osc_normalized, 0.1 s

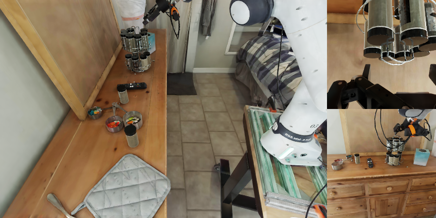R 738 -428 284, 77 24 -60, -29 96 1, 87. Camera 392 511 545, 18 -70 -69, -97 -24 -1

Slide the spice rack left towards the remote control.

[0.015, -0.009, -0.006, 0.004, -0.009, 0.002, -1.00]
